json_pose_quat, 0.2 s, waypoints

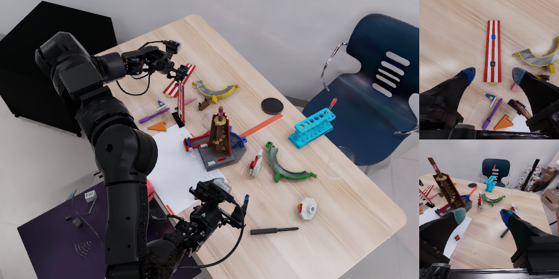R 225 -229 202, 92 30 -26, 32 -95 0, 71. L 367 324 74, 46 27 -85, 49 -87 -1, 73. Camera -98 -572 1094, 33 47 -82, 83 -56 1
{"right": {"position": [0.225, -0.229, 0.202], "rotation": [0.096, -0.783, -0.127, -0.601], "gripper": 0.071}, "left": {"position": [0.367, 0.324, 0.074], "rotation": [0.074, -0.930, -0.242, -0.265], "gripper": 0.073}}

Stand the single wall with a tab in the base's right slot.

{"right": {"position": [0.226, -0.229, 0.201], "rotation": [0.095, -0.784, -0.127, -0.600]}, "left": {"position": [0.362, 0.321, 0.060], "rotation": [0.074, -0.931, -0.242, -0.263]}}
